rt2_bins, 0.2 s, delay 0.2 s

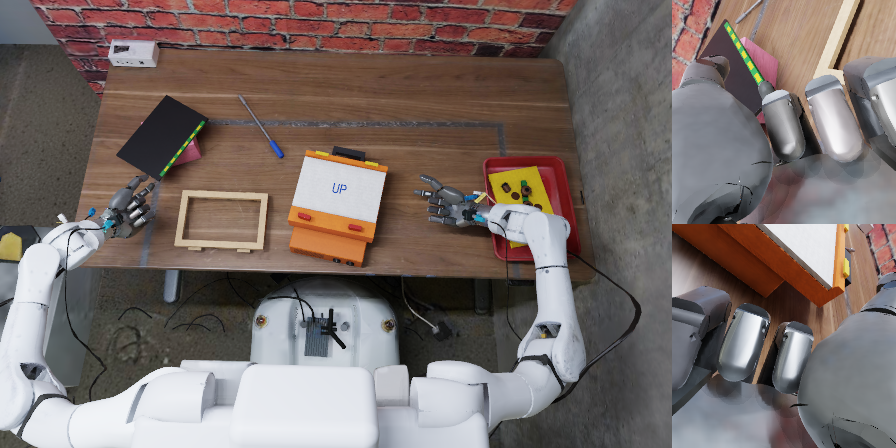R 529 -248 130, 38 93 0, -1 0 100, 92, tips -33 -105 249, -33 -214 250, -3 -137 150, 18 -140 143, 34 -152 127. L 514 462 159, 81 -58 -7, -7 1 -100, 33, tips -47 144 238, -45 185 237, -19 146 142, 0 150 132, 19 159 122. Camera 29 -29 1306, 32 0 -95, 3 -100 1

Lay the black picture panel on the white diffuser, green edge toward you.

0 128 128 128 128 128 128 0 128 128 128 128 128 128 128 128 128 128 128 128 128 128 128 131 140 124 129 129 136 157 128 128 128 128 128 128 128 128 128 128 128 128 128 128 128
